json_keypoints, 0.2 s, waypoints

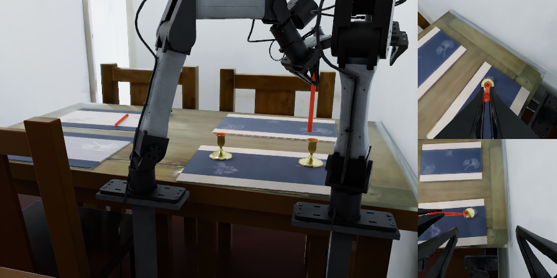R 278 -276 310, 50 0 -87, 0 -100 -1, 98. L 312 -145 245, 40 -49 -78, -77 -64 0, 11. Camera -792 -149 409, 92 25 -30, 26 -96 1
{"right": {"points": [217.9, -276.6, 413.8, 278.0, -217.0, 310.2, 277.7, -335.2, 309.5]}, "left": {"points": [263.2, -86.6, 337.9, 299.8, -154.8, 244.9, 323.2, -135.2, 244.8]}}

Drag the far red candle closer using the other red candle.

{"right": {"points": [217.9, -276.5, 413.9, 278.0, -217.0, 310.3, 277.7, -335.2, 309.6]}, "left": {"points": [267.8, -95.7, 333.5, 309.0, -160.9, 241.1, 324.3, -148.0, 240.9]}}
